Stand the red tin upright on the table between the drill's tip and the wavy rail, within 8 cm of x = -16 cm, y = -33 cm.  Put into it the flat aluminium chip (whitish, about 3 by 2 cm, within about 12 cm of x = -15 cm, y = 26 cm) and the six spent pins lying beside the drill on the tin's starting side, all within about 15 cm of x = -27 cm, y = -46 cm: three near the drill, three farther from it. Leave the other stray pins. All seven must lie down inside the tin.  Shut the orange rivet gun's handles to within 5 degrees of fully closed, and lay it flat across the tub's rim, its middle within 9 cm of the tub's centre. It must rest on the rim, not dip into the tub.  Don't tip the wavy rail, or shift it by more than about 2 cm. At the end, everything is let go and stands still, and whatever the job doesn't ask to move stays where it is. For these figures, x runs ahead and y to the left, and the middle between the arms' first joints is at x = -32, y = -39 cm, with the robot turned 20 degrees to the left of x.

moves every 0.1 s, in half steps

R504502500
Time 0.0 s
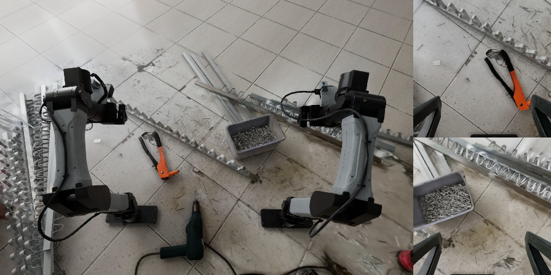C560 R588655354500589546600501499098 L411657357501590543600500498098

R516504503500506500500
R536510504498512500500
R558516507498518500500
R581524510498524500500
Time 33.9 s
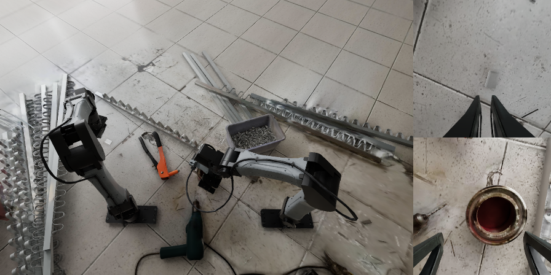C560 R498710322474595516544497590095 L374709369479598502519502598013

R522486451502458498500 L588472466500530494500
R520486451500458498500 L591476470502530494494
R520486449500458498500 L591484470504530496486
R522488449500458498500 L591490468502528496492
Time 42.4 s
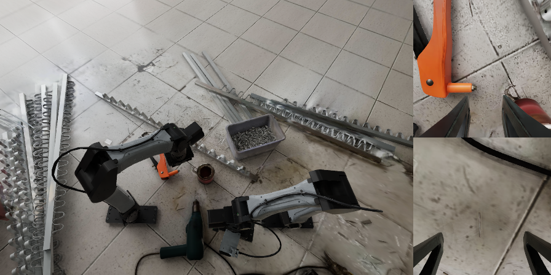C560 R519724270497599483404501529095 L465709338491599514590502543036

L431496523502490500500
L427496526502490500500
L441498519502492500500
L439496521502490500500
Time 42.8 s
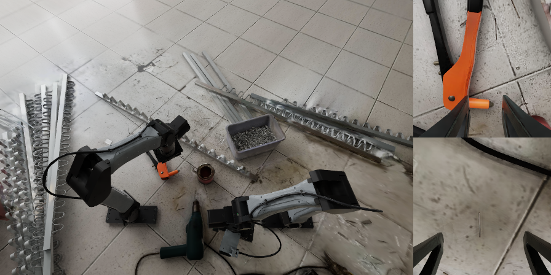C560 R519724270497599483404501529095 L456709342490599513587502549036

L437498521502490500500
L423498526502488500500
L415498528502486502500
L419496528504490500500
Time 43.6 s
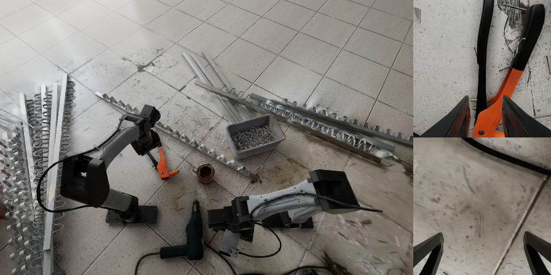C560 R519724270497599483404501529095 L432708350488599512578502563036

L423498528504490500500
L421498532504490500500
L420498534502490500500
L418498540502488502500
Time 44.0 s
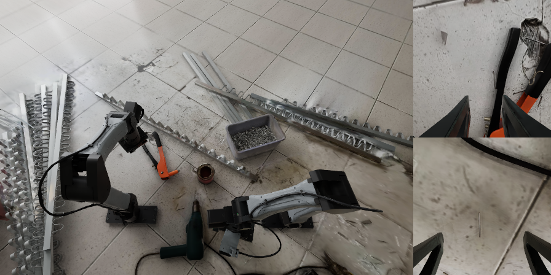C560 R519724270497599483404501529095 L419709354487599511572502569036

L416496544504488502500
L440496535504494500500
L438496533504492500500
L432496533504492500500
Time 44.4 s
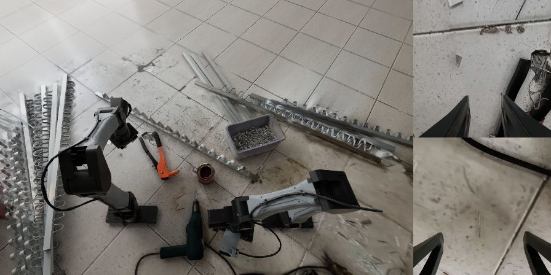C560 R519724270497599483404501529095 L407709359486599510567502574036

L434496533504490500500
L428496536504488502500
L426496536504488502500
L422496538504488502500
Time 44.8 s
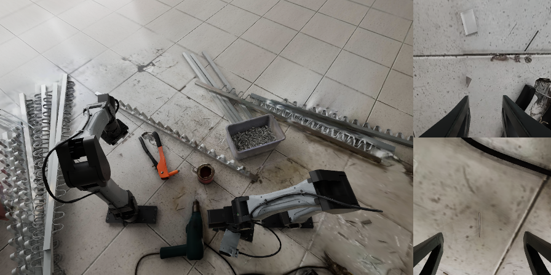C560 R519724270497599483404501529095 L397709363485598509562502579036

L416496536504486502500
L416498536504486502500
L424498534504488502500
L435518527504486500500
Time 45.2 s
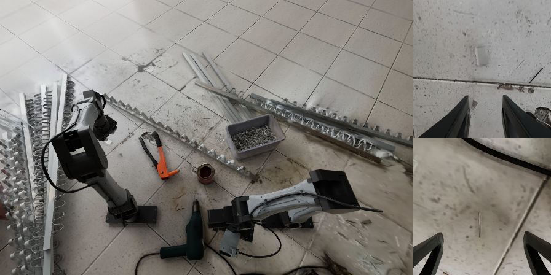C560 R519724270497599483404501529095 L383709368484598509554501584036

L451534520502486500500
L459542518502486500500
L463538518504486502500
L469522516506488502500
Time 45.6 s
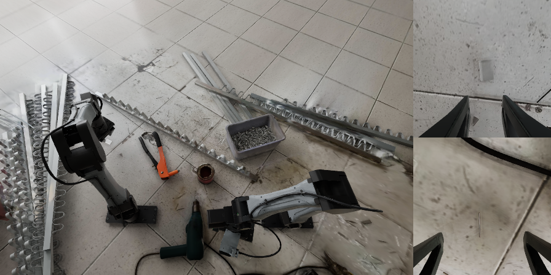C560 R519724270497599483404501529095 L379715370484598507550502586036

L477520513506488502500
L484522507504488502500
L488526505502488502500
L490528500502488502500
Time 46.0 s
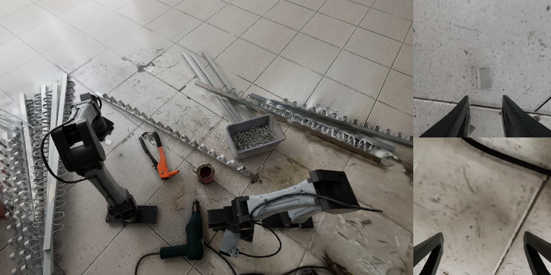C560 R519724270497599483404501529095 L377717371483598508548501588036

L490530496500490500500
L490530496500490500500
L490530496500490500500
L492526496500490502500
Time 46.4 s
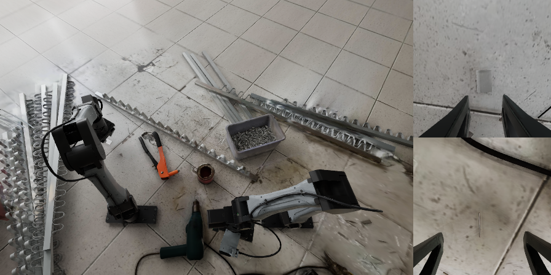C560 R519724270497599483404501529095 L377720371483598508546500589036

L492520494500492502500
L492514496500492502500
L490512496498494502500
L492512494498494500500
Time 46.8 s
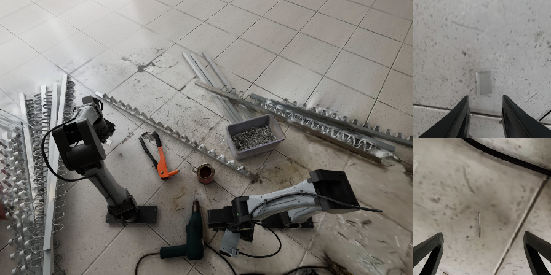C560 R519724270497599483404501529095 L377721371483598509545500589036

L492510494498494500500
L492510494
L490510496
L490510496
L490510496
L492508496
L492508496
L492508496
L492506496
L492506496
L492506496
L492506496
L492506496
L492504496
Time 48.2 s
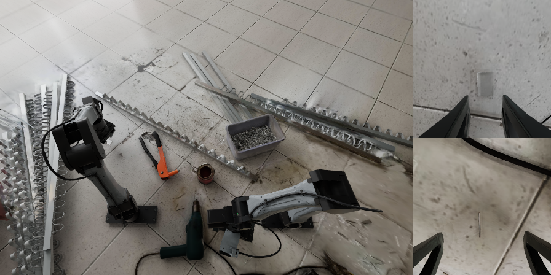C560 R519724270497599483404501529095 L377722371484598508544500590036

L494502496
L496502498
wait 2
L498506498
L498512500
L498514500
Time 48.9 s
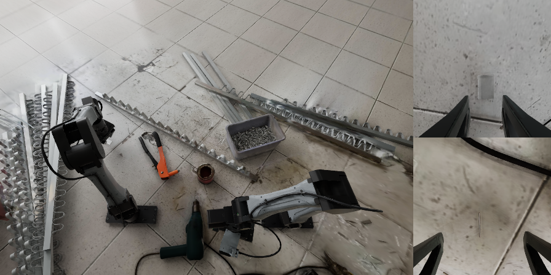C560 R519724270497599483404501529095 L376722371483598508543500590036

L498518500
L496518500
L498516500
L498516498
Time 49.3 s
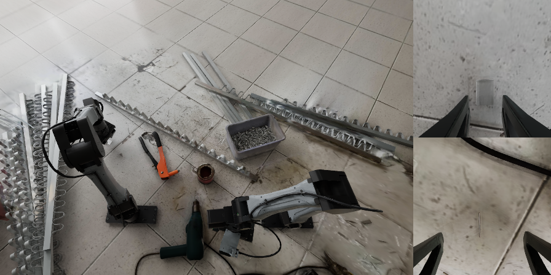C560 R519724270497599483404501529095 L376725372483598508543500590036

L498516498
L498514498
L498516498
L498518498
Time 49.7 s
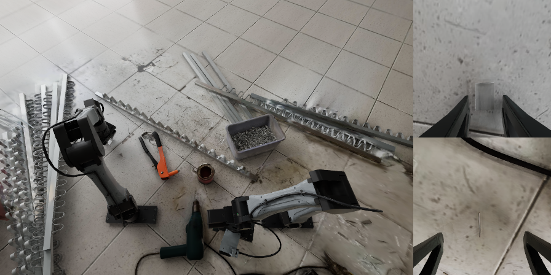C560 R519724270497599483404501529095 L376727372483598508543500590036

L498516496
L498518496
L498520496
L498520496
L498526496
L500500500
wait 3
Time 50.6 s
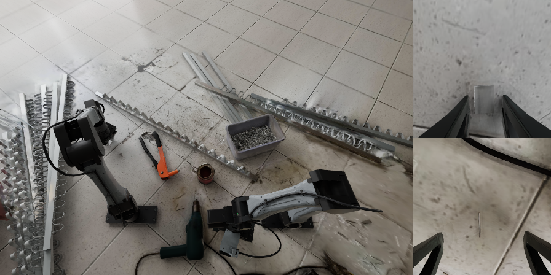C560 R519724270497599483404501529095 L376728372483598508543500590036

L498518502500500500476
L498534502500500500476
L500534500500500500487
L502532498500500498494
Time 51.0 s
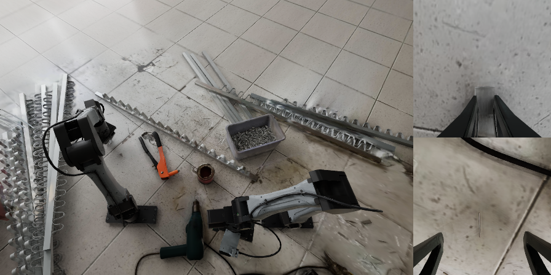C560 R519724270497599483404501529095 L376728373483598508543500590019

L512492493500506498494
L522450491498510498494
L545416482498520498504
L565382475500528498500
L579378478504532500500
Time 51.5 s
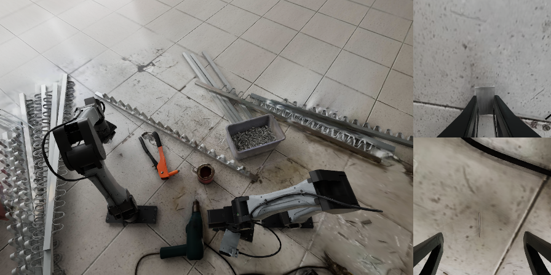C560 R519724270497599483404501529095 L380719370483598508548501588019

L585398476504530500500
L583428470500528498500
L586456462498526496500
L590470454496524496500
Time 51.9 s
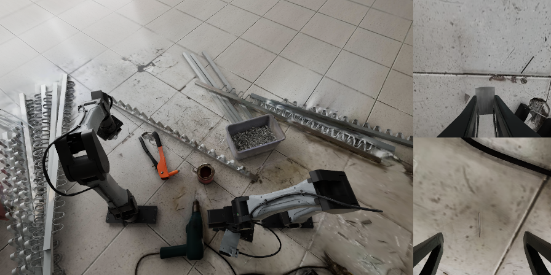C560 R519724270497599483404501529095 L392709367484598512559500581019

L586476456496522496500
L586480460498520498500
L584482462502516498500
L570486465502512498500
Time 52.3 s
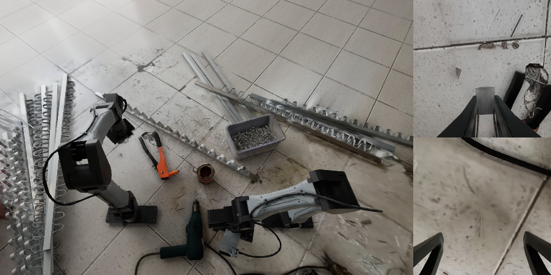C560 R519724270497599483404501529095 L406707362486598511568501573019

L568484465502512498500
L570486465502512500500
L559488469500510500500
L560488465500510500500
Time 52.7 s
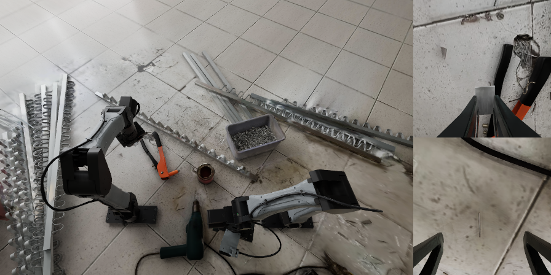C560 R519724270497599483404501529095 L417707359488598512574501568019

L560488465502508500500
L570488459502512500500
L578486456502514500500
L574486458500512500500
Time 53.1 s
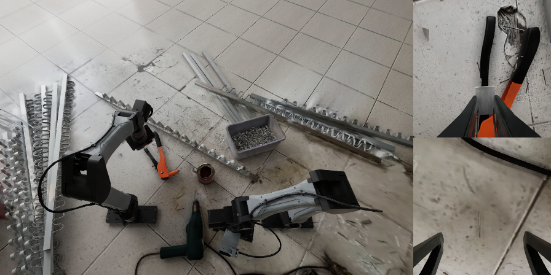C560 R519724270497599483404501529095 L429706355489598514579500561019

L570488459500510500500
L568490459500510500500
L568490459500510500500
L566488457500510500500
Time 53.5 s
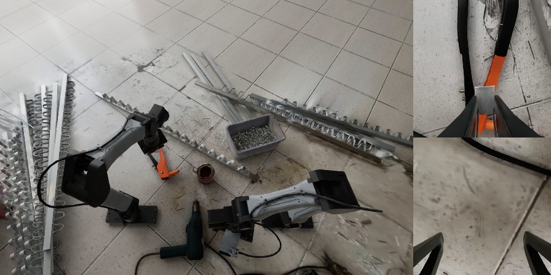C560 R519724270497599483404501529095 L442706350490599514584501554019

L566488459500510500500
L566488461502510500500
L570486463502510500500
L574486464502510500500
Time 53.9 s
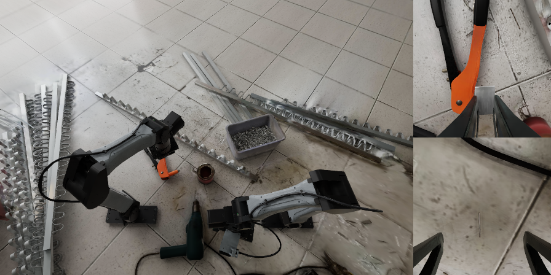C560 R519724270497599483404501529095 L452706344491599515588501548019

L577486468500510500500
L576488466500510500500
L576488466500510502500
L553488473500508502500
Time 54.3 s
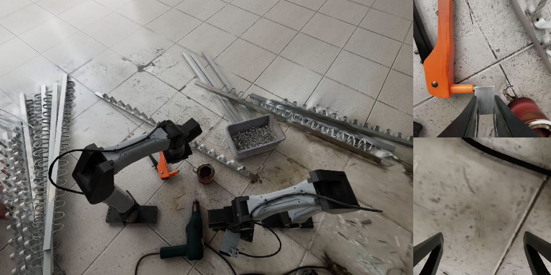C560 R519724270497599483404501529095 L467706339493599515592500539019

L553492473500508502500
L557494471500510502500
L555494471500510502500
L563498469500512500500
